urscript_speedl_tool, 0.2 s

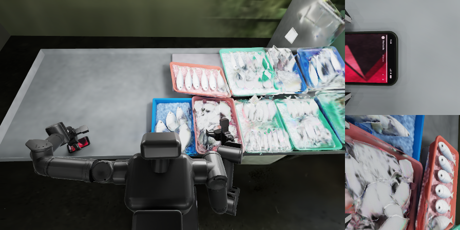R 289 1079 538, -23 59 77, 96 2 27, 107. L -653 1239 477, 0 100 0, 49 0 -87, 92. Camera 1248, 1 86 51, 100 -2 0

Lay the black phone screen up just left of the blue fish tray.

speedl(in_tool([0.000, 0.000, 0.000, 0.00, 0.00, 0.00]), a=5) # right
rq_move(0) # right
speedl(in_tool([0.000, 0.001, 0.013, 0.00, 0.00, 0.00]), a=5) # left
rq_move(43) # left
